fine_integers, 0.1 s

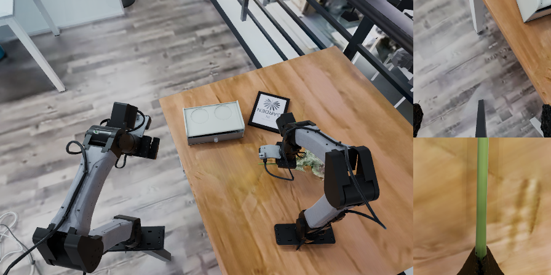R 257 -255 44, -1 1 -100, 99 -11 -1, 3. L 256 245 221, 39 -9 -91, -22 -98 1, 94. Camera -143 29 952, 51 0 -86, -2 -100 -2
25686,-25532,4382,-23273,-20936,67,271,25576,24530,22052,30064,-3280,6355,9400

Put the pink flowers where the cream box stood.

26187,-21346,5186,-24198,-19944,164,36,25606,24516,22076,30054,-3283,6384,9400
